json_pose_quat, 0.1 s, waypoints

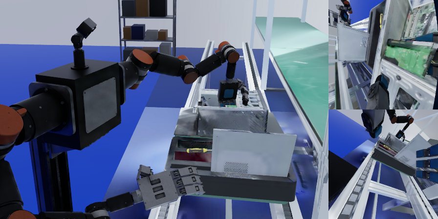R 483 -95 223, -32 72 -62, -95 -25 20, 123, tips -101 -39 148, -152 -185 137, -123 -203 134, -93 -219 133. L 568 726 249, 55 -74 -38, -58 -1 -81, 54, tips -101 61 138, -108 129 141, -80 144 139, -51 155 133. Base. Head 26 43. Camera 962 -1177 935, -38 86 -34, 91 41 0
{"right": {"position": [0.483, -0.095, 0.223], "rotation": [0.188, -0.684, 0.584, 0.394], "gripper": 0.123, "thumb": [-0.101, -0.039, 0.148], "index": [-0.152, -0.185, 0.137], "middle": [-0.123, -0.203, 0.134], "ring": [-0.093, -0.219, 0.133]}, "left": {"position": [0.568, 0.726, 0.249], "rotation": [0.039, -0.445, 0.702, -0.555], "gripper": 0.054, "thumb": [-0.101, 0.061, 0.138], "index": [-0.108, 0.129, 0.141], "middle": [-0.080, 0.144, 0.139], "ring": [-0.051, 0.155, 0.133]}, "base": [0.000, 0.000, 0.000], "head": [0.450, 0.749]}

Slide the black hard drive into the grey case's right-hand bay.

{"right": {"position": [0.483, -0.094, 0.223], "rotation": [0.184, -0.683, 0.586, 0.394], "gripper": 0.125, "thumb": [-0.101, -0.040, 0.148], "index": [-0.151, -0.184, 0.137], "middle": [-0.122, -0.201, 0.135], "ring": [-0.093, -0.218, 0.133]}, "left": {"position": [0.565, 0.725, 0.250], "index": [-0.109, 0.130, 0.141]}, "head": [0.444, 0.746]}
